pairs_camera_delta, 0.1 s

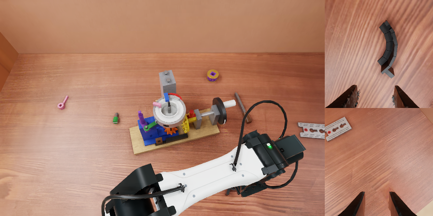R 514 178 423, 41 3 91, 78 52 -36, 24. L 215 199 622, 11 44 89, 33 83 -45, 36. Camera 754, -6 -49 -87

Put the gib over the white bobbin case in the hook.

R: position x=-3 y=-6 z=-1 rotation rx=+1.4 ry=-0.2 rz=-1.6 grip=+1 | L: position x=+14 y=+13 z=+2 rotation rx=-1.5 ry=-1.0 rz=+1.4 grip=-1
